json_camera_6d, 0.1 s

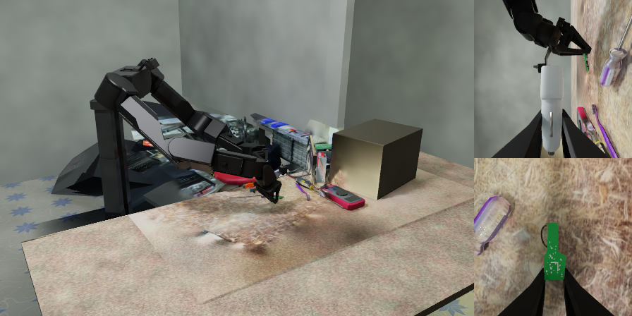R 145 166 1741, 33 77 55, 60 27 -75, 19. L 122 18 1912, 25 29 -92, 6 95 32, 18. Camera 793, 0 -94 -34
{"right": {"position": [0.145, 0.166, 1.741], "rotation": [0.727, -0.575, 0.375, 0.604, 0.274, -0.748], "gripper": 0.019}, "left": {"position": [0.122, 0.018, 1.912], "rotation": [-0.965, 0.135, -0.223, 0.059, 0.947, 0.316], "gripper": 0.018}}

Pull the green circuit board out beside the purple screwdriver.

{"right": {"position": [0.147, 0.175, 1.747], "rotation": [0.731, -0.564, 0.385, 0.604, 0.272, -0.749], "gripper": 0.000}, "left": {"position": [0.122, 0.019, 1.912], "rotation": [-0.965, 0.136, -0.223, 0.060, 0.946, 0.317], "gripper": 0.012}}
